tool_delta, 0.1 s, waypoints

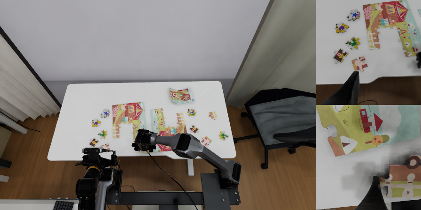R -107 1126 320, 0 100 0, 99 0 -12, 62. L -285 871 228, -4 70 72, 100 3 2, 100. Camera 1144, -2 87 50, 100 2 0

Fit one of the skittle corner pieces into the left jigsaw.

R501499499501500500514
